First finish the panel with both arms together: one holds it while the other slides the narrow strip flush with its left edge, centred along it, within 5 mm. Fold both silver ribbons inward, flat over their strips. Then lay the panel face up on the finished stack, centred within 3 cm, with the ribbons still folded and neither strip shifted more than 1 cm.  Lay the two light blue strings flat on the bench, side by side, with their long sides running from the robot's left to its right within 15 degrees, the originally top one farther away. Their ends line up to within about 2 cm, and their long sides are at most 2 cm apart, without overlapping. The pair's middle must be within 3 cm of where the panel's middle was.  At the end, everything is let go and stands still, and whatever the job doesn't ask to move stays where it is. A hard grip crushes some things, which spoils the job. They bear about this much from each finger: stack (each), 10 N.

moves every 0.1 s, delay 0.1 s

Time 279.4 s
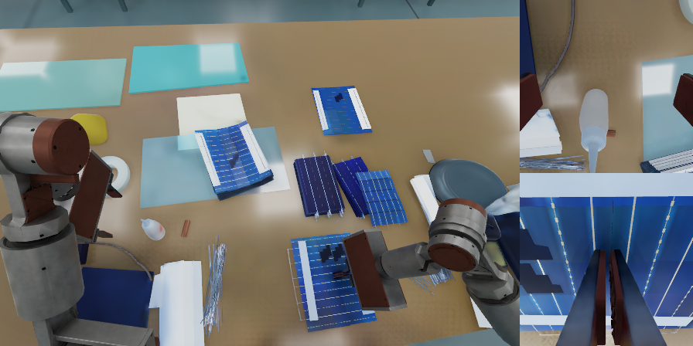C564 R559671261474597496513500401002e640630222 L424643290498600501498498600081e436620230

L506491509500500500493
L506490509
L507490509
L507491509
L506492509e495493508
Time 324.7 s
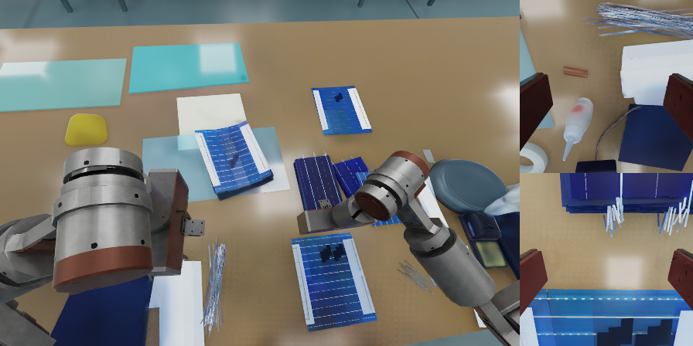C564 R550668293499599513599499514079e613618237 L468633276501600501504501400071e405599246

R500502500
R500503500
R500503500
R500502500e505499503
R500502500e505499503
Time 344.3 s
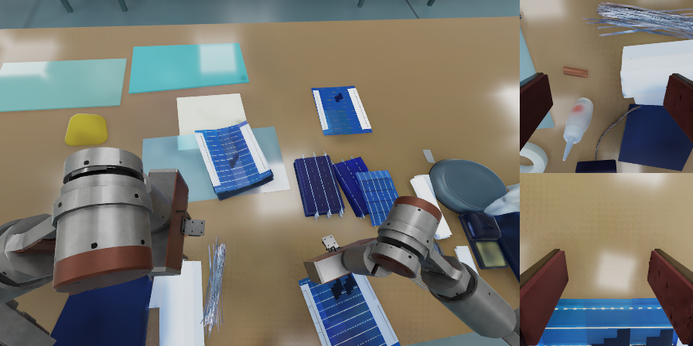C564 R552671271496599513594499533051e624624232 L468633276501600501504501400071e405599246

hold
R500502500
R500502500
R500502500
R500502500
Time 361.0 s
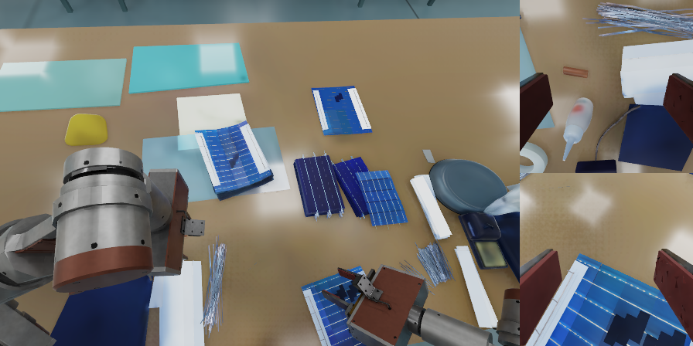C564 R550655257442573538569518570060e665632204 L468633276501600501504501400071e405599246

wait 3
R499501499e500501498
R498503496501498501500e501502490
R495504492504497503500e503504478
R494507488506496504500e504506467
R494509485507496504500e504506459
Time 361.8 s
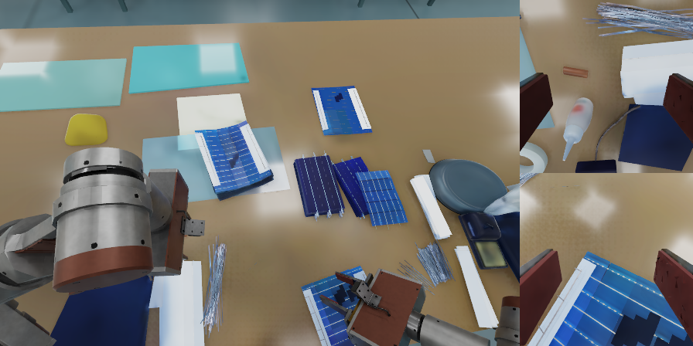C564 R548656253438568538564517575060e667633195 L468633276501600501504501400071e405599246

R496510482509496504500e505505451
R497509479511495503500e506502443
R501509476512496503500e506498438
R504508472514497502500e508492434
R507507469516497500500e508487432
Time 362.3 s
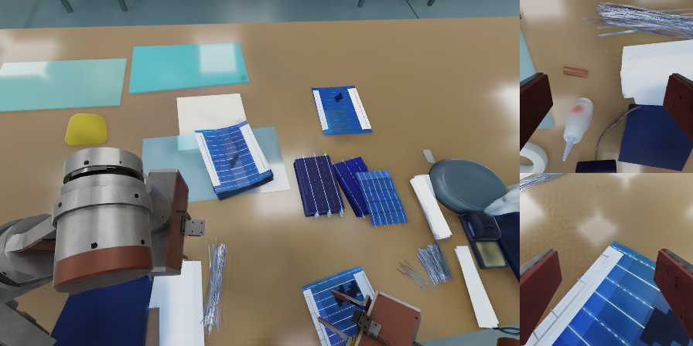C564 R547660244430556546557505582060e670633170 L468633276501600501504501400071e405599246

R510505466517497499500e508481432
R513502463517498497500e508475434
R515499461516498496500e508471438
R516496460516498495500e507467442
R517494461516499494500e507465447
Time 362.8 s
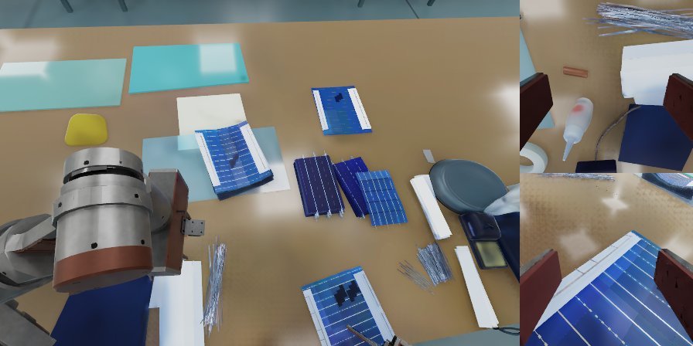C564 R553660226429541558552474582060e675622137 L468633276501600501504501400071e405599246

R516491462515499494500e506465454
R514490464513499494500e506466462
R512490468511499495500e505469469
R510490474508499496500e505474477
R508492481506499496500e503480483
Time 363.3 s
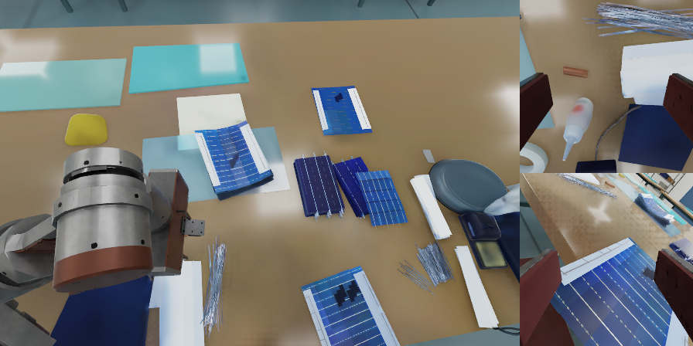C564 R562654207431531566546448572060e679605116 L468633276501600501504501400071e405599246

R504495489504500497500e501488490
R502498496e501496497
R500500499
hold
hold
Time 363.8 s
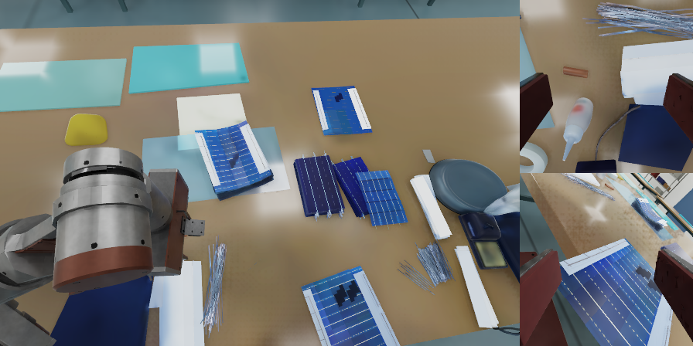C564 R563653205432530567544444570060e680601112 L468633276501600501504501400071e405599246

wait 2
R502503501503499499500e502502503
R506510505510498494500e502505506
R511519508520497488500e501509509
R514524507527496485500e501512512
R515525504531494482500e501514514
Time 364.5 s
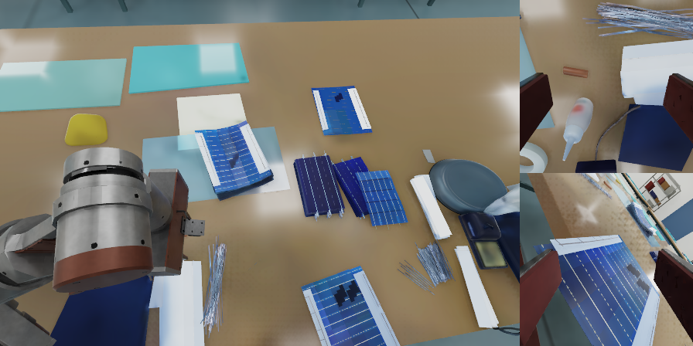C564 R568660208433521571532421553060e680604116 L468633276501600501504501400071e405599246

R515524500532493481500e501514515
R514522494531493482500e501514516
R513518490528493485500e501512515
R510513490522494489500e501509512
R505508493513496494500e500506507
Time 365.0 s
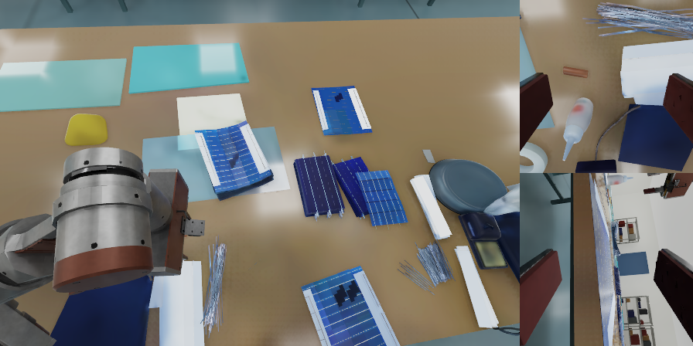C564 R575670205427502569501400505060e681610122 L468633276501600501504501400071e405599246

R502503498505498498500e500502503
hold
hold
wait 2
R497500504
R494500509
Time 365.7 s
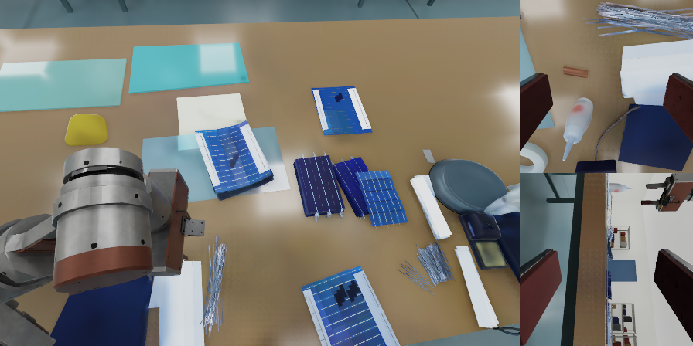C564 R575671204426501567499400500060e680612124 L468633276501600501504501400071e405599246

R493500511
R494500511
R494499511
R493499511500501500500
R493500510
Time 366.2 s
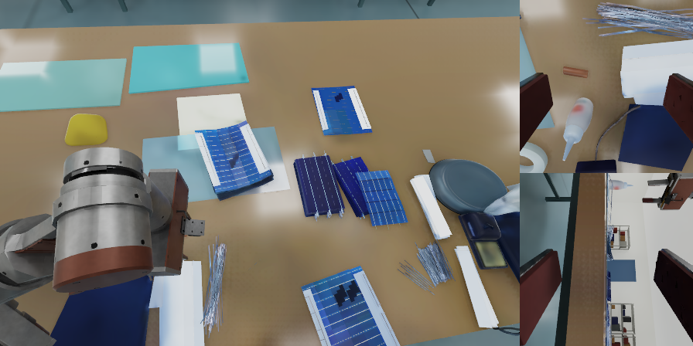C564 R572671210426501568499400500060e679614126 L468633276501600501504501400071e405599246

R493500510
R496500506500500500462
R499500502500500500462
R500500500500500500479
R500500500500500500495
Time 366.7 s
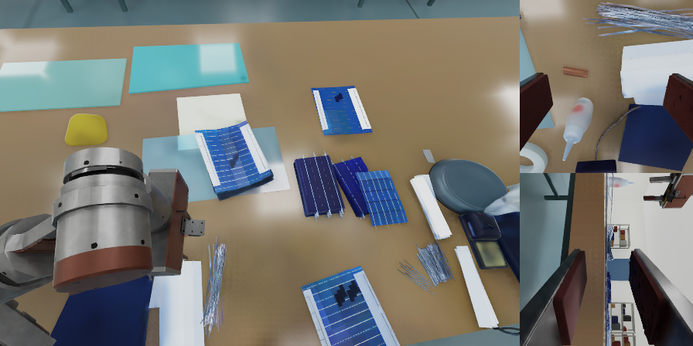C564 R570671213427501568499400500026e677616127 L468633276501600501504501400071e405599246

hold
hold
hold
hold
R500500500500500500486
R500500500500500500486
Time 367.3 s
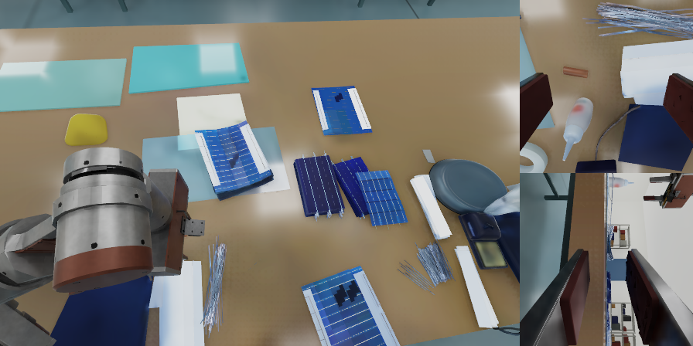C564 R570671213427501568499400500014e677616127 L468633276501600501504501400071e405599246

R500500500500500500494
hold
hold
hold
hold
R500500500500500500493
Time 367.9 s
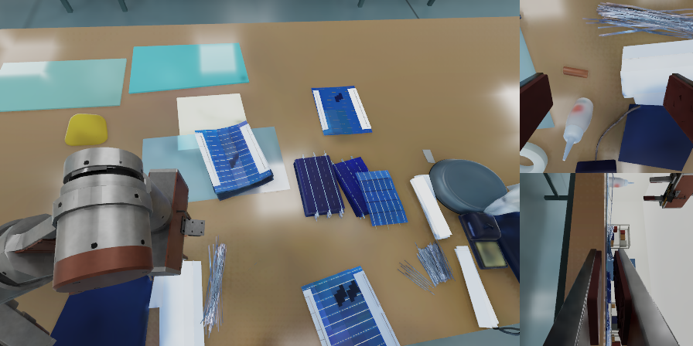C564 R570671213427501568499400500007e677616127 L468633276501600501504501400071e405599246

R500500500500500500493
hold
hold
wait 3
R500497500
R500494500
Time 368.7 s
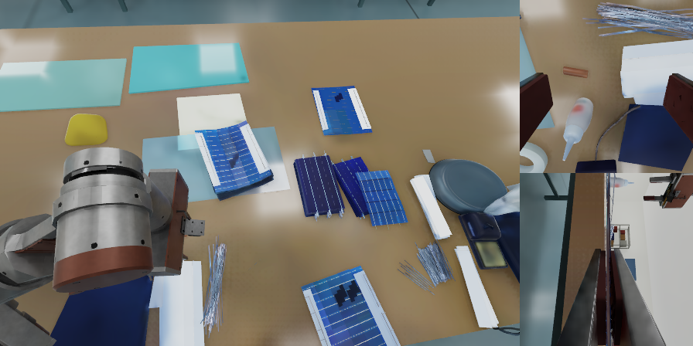C564 R570671213427500568500400500002e678616127 L468633276501600501504501400071e405599246

R500487500
R501480500
R501473500
R500468500
R501466499
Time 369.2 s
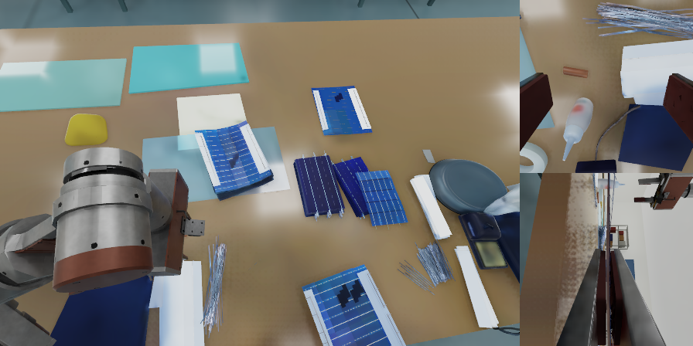C564 R569659213426500568500400500002e682611125 L468633276501600501504501400071e405599246

R501465499
R501470499
R501475499
R500482500
R500488500
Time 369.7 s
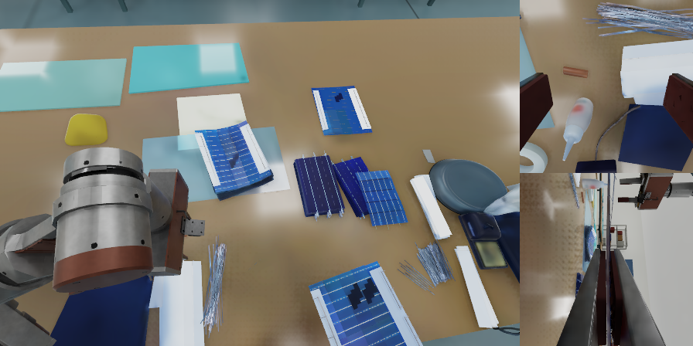C564 R569645213426500568500400500002e686606122 L468633276501600501504501400071e405599246

R500494500
hold
hold
hold
R497502507e497505503
R489506526499502499499e489520514
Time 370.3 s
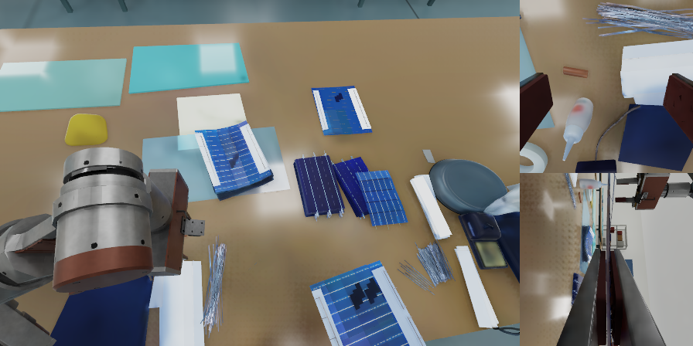C564 R569643213426500568500400501002e686607123 L468633276501600501504501400071e405599246

R477507550e479539530
R465504569500502500499e470552547
R456497580e463556562
R450487582500500500499e460551573
R448478576500499499499e461542577
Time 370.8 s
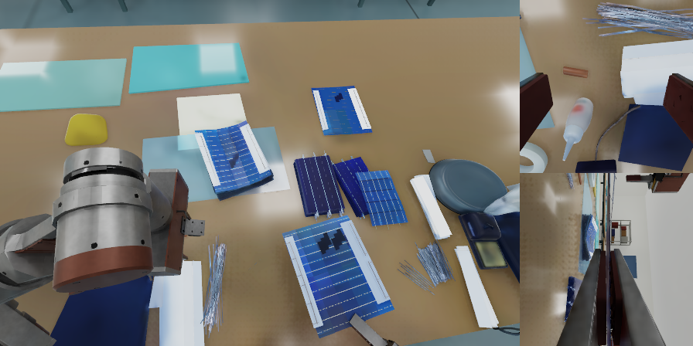C564 R552645244429503570497400502002e673626143 L468633276501600501504501400071e405599246

R451473563500498499499e464530573
R460474546500497500499e472518561
R476481527e483509538
R490492510e493503515
R498498502
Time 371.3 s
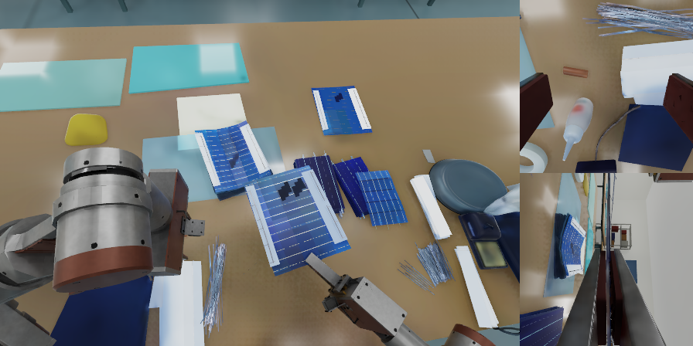C564 R532635268427504568496400502002e657639172 L468633276501600501504501400071e405599246

hold
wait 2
R497503504e498501505
R489509514498499501499e492503517
R478515526496499501499e484504533
R468519538495498502499e476503547
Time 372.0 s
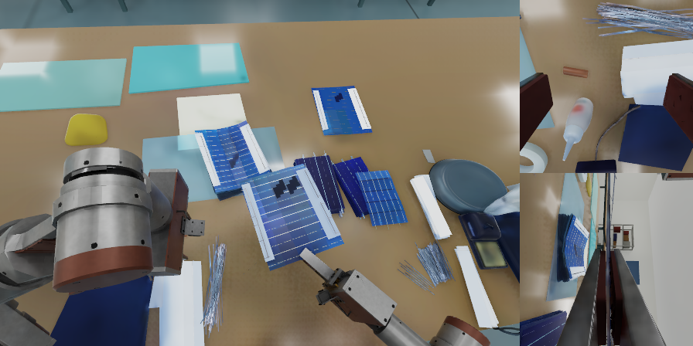C564 R528639274426506567498400506002e653639181 L468633276501600501504501400071e405599246

R461521547495498501499e470500558
R457519554494498502499e466495565
R456515557496498499499e464488569
R459511559496498499499e464482568
R463505559498499498499e464476564
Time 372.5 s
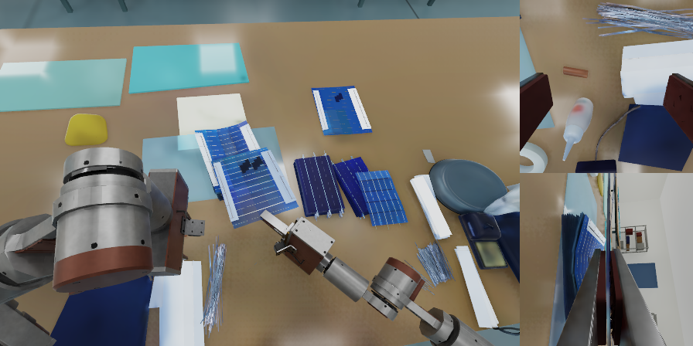C564 R506651301424513564497401516002e636635210 L468633276501600501504501400071e405599246

R470500555499500498499e467474556
R477495547501500497499e473474546
R485494538500501497499e479478534
R491494523e487486519
R496496508e495495507
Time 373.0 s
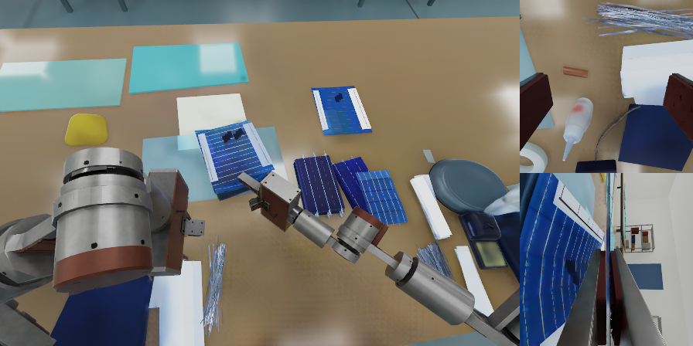C564 R496650322426517565493402517002e623625231 L468633276501600501504501400071e405599246

hold
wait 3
R500501500
R500502500
R500503500
R500503500
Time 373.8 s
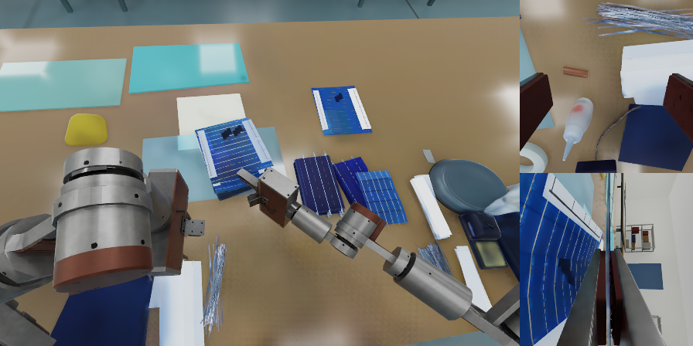C564 R495650324426517565493402517002e622624233 L468633276501600501504501400071e405599246

R500503500
R500503500
R500503500
hold
hold
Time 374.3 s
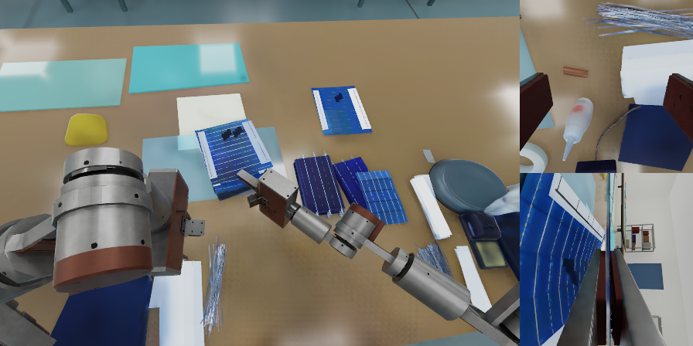C564 R495651324426517565493402518002e622624233 L468633276501600501504501400071e405599246

R500502499
R500503500
R500503500
R500502500
R500502500
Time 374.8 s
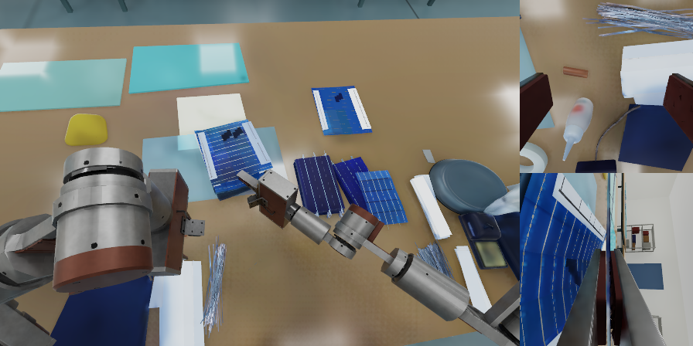C564 R495652324426517565493402518002e621624232 L468633276501600501504501400071e405599246

R500503500
R500502500500500500514
R500502500500500499509
R500502500499500499521
R500501500498500499517
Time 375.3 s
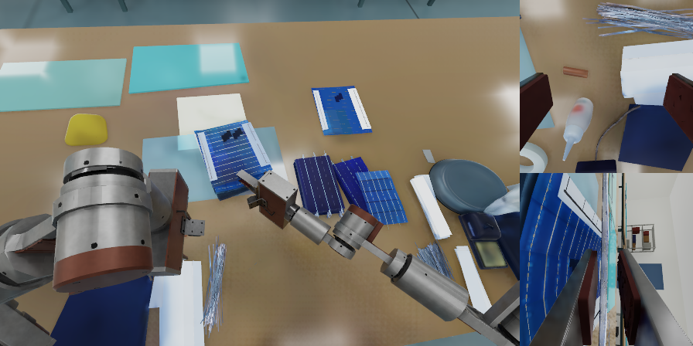C564 R495653324426517565493402518018e621624232 L468633276501600501504501400071e405599246

R501501500498500498527
R500501500499500498521
R500501500498500498528
R500501500498500498521
R500501500498500498520
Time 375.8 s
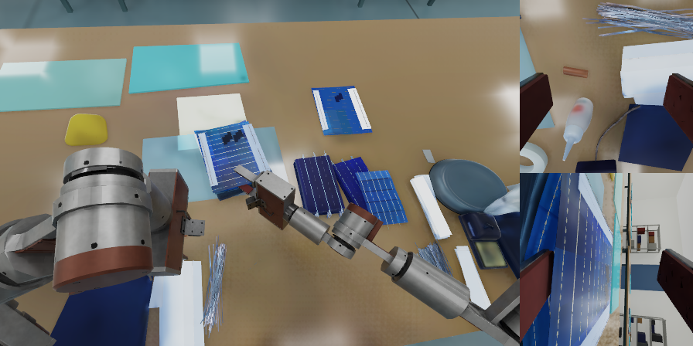C564 R495653323426521564490403520068e621623234 L468633276501600501504501400071e405599246

R501502500498500499513
R501502500e498502497
R500503500e497503495
R500502500
R500500500
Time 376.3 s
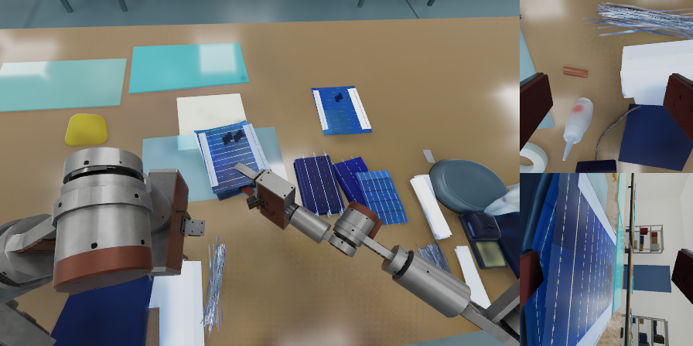C564 R495654323426523564488403521084e622623234 L468633276501600501504501400071e405599246

R500500500
hold
hold
R500500500
R500499500
hold
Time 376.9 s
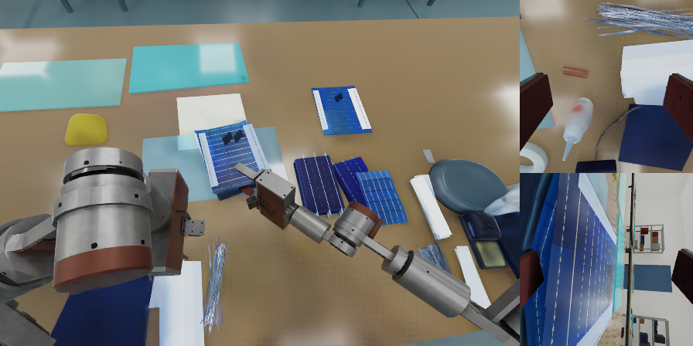C564 R495654323426523564488403522084e622623234 L468633276501600501504501400071e405599246

hold
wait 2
R501499497
R502498495
R503498492
R504500489
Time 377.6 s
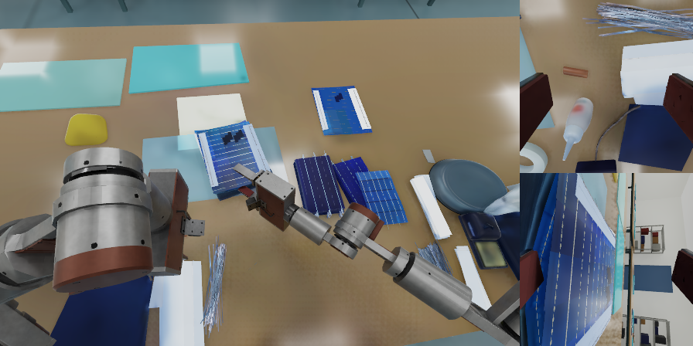C564 R495653321426523563488403522084e622624233 L468633276501600501504501400071e405599246

R504501487
R505501487
R503501492
R503501493e501507488
R504500491
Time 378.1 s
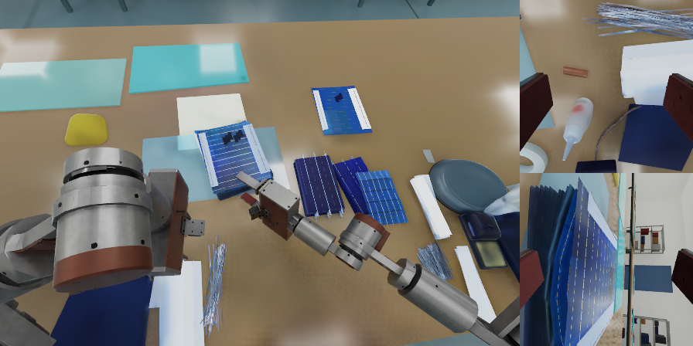C564 R497653316426523563488403522084e625627228 L468633276501600501504501400071e405599246

R503493491
R502485493
R503475492
R504468489
R504470490
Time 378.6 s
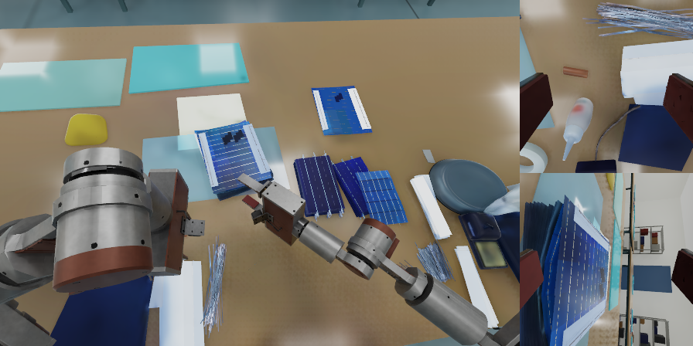C564 R498643310426523563488403522084e627630224 L468633276501600501504501400071e405599246

R504476492
R502488496
R501497499
hold
hold
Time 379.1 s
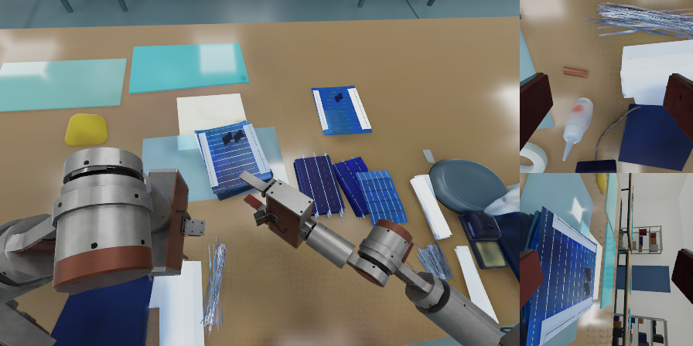C564 R499637308426523563488403522084e628631223 L468633276501600501504501400071e405599246

hold
R501501501501500498500e500500500
R505503502503499493500e502499502
R511506502504498486500e503498505
R517509503505498481500e504496507
R522509503506497477500e505495509
R527510501506495473500e505494510
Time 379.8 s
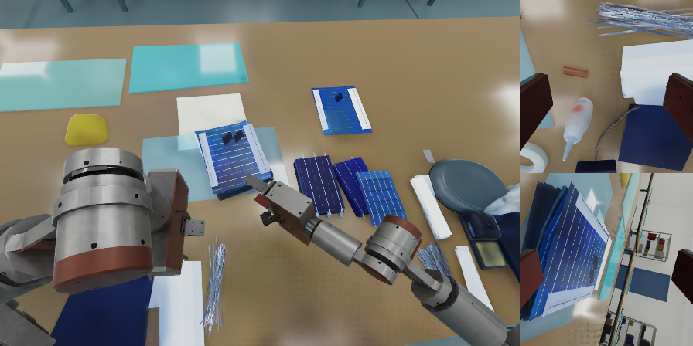C564 R506641309432538563460409512084e629629225 L468633276501600501504501400071e405599246

R531509499505493471500e506494510
R534508497505492471500e506494510
R535506495504492473500e507494509
R534505493503492476500e506494509
R529503493502493480500e505495507
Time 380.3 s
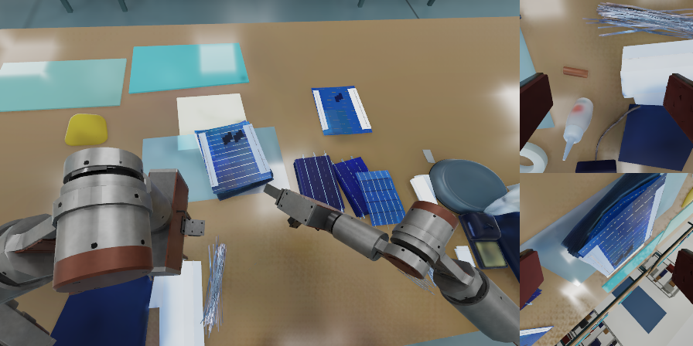C564 R524646308449563559420441494084e632627230 L468633276501600501504501400071e405599246

R523502495501494485500e504496505
R514500497501496491500e502498503
R506500499500499497500e501499501
hold
hold
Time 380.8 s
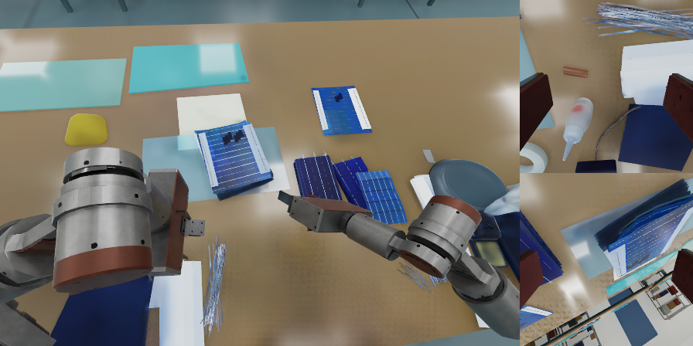C564 R530646306456569557412453488084e634625231 L468633276501600501504501400071e405599246

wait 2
R510504502500500497500e503500500
R536515505497501491500e513499500
R568526506493501484500e525498501
R593531504489500479500e535496500
R607529498487499477500e540494499
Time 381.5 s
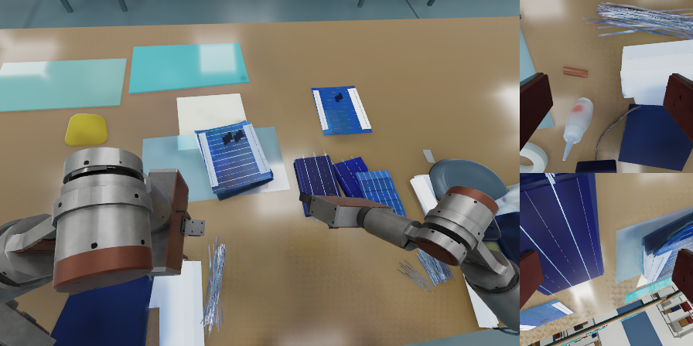C564 R551654308469579553405469491084e641625232 L468633276501600501504501400071e405599246

R608523490486498478500e542493497
R597515484485497482500e538492496
R576508484487497487500e530493496
R547503489492499493500e519495497
R518501495497500498500e508498498
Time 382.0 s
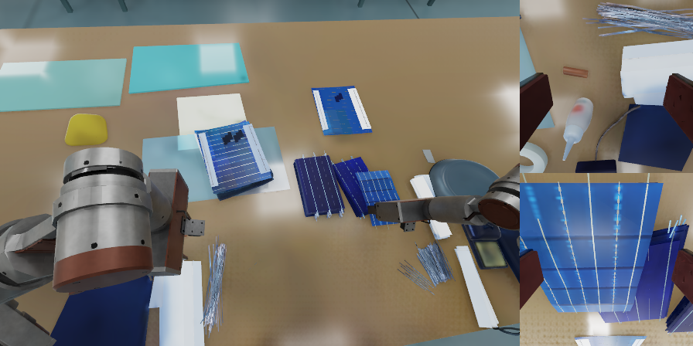C564 R601663304497595531401500489084e658621231 L468633276501600501504501400071e405599246

R503500499
hold
hold
hold
R500501500500500500484
R500502499500500500484
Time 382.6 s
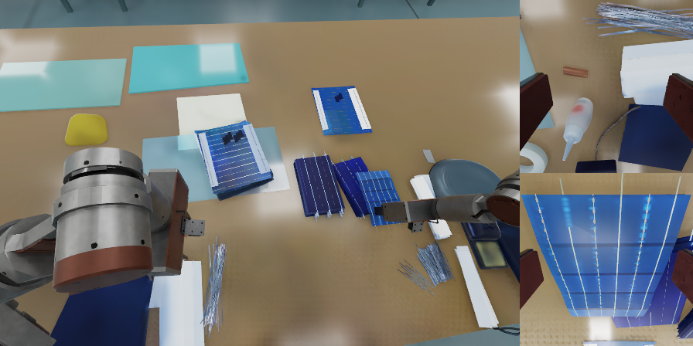C564 R601662303497595530401500489079e660621231 L468633276501600501504501400071e405599246

R500502499500500500493
R500502499e509494504
R500503499e511492505
R502502500
hold
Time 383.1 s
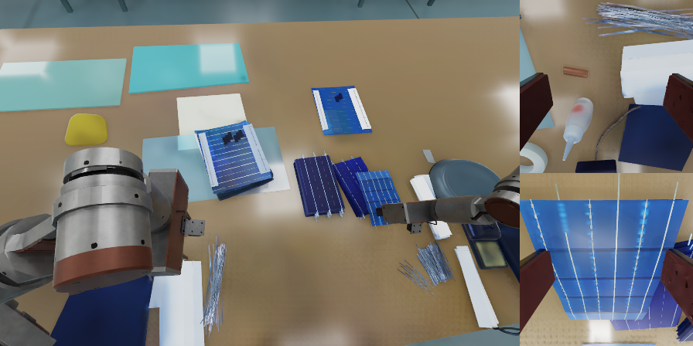C564 R601663303497595530401500489069e662619232 L468633276501600501504501400071e405599246

R500501500
R500502499
R500503499e507495503
R500503499e508494504
R501502500
R500502499
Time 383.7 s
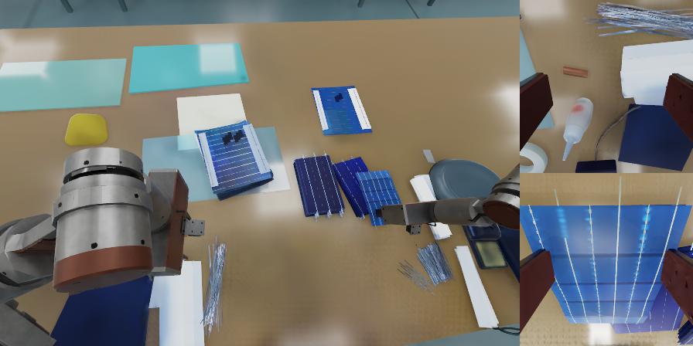C564 R601665302497595530401500489069e665618232 L468633276501600501504501400071e405599246

hold
R501502500
R501503500
R500503499
R500502499e505496502
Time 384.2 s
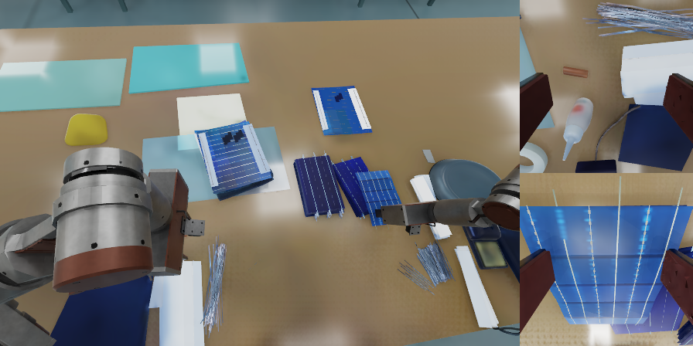C564 R601665302497595530401500489069e665618232 L468633276501600501504501400071e405599246

R500502499e506496502
R501502499
R500502499
R500502500
R500502499
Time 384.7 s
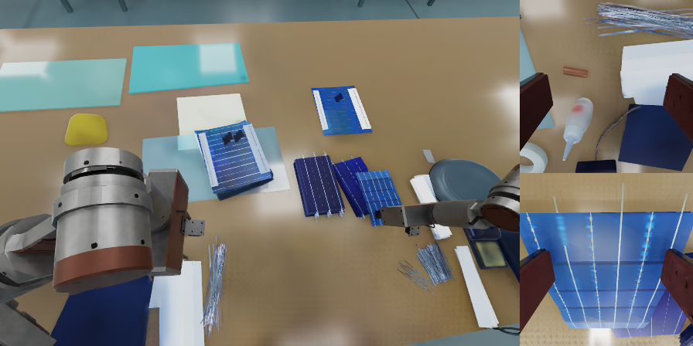C564 R601666302497595530401500489069e666617232 L468633276501600501504501400071e405599246

R500502499
R500503499
R500503499
R500503499
R500502499
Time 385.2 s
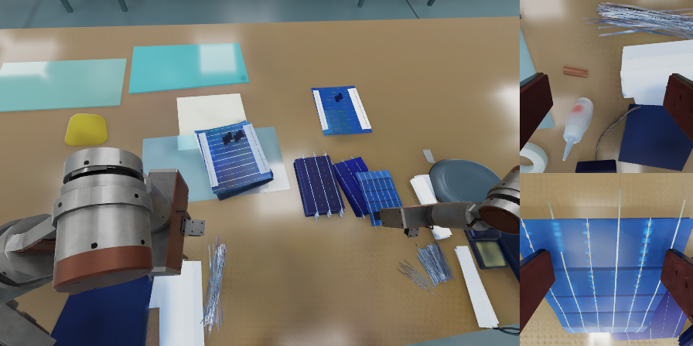C564 R601667301496595530401500489069e667618232 L468633276501600501504501400071e405599246

hold
R500502500e504497502
R500502500e504497502
R500500500
R500500500
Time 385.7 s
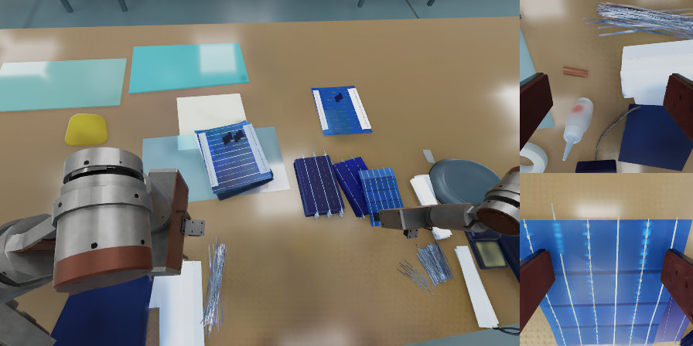C564 R601668301497595530401500489069e667617232 L468633276501600501504501400071e405599246

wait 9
R500501500
hold
hold
hold
R500503501
R500503501
R497502496500503500500
R495501491500507500500
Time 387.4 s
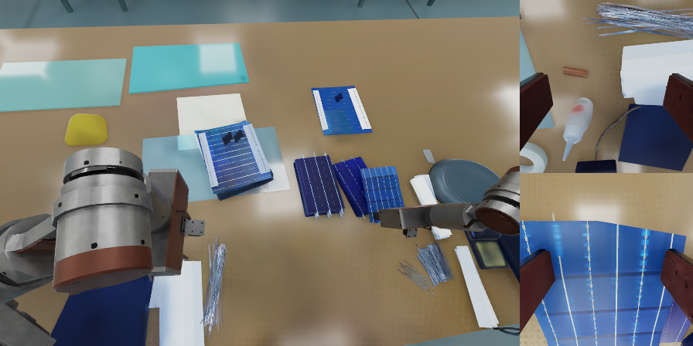C564 R601669301497595531400500491069e667618232 L468633276501600501504501400071e405599246

R494501488500507500500
R494501487500507500500
R494501488500507500500
R493501488500507500500
R493501488500507500500
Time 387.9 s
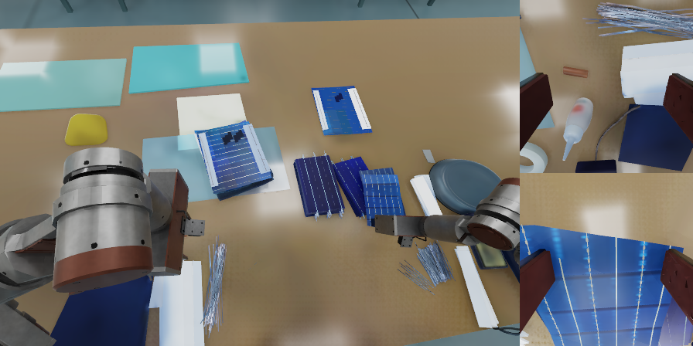C564 R599670295502595531400500505069e663620230 L468633276501600501504501400071e405599246

R493501488500507500500
R494501488499507500500
R494500489499507500500
R496500493500504500500
R496501494500504500500
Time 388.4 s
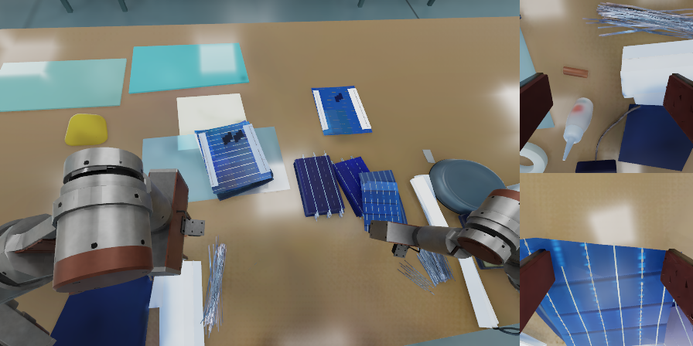C564 R596670289505595530401500517069e659623228 L468633276501600501504501400071e405599246

R496502493500505500500
R496502492500504500500
R497502493500504500500
R497501493500504500500
R496500494500504500500
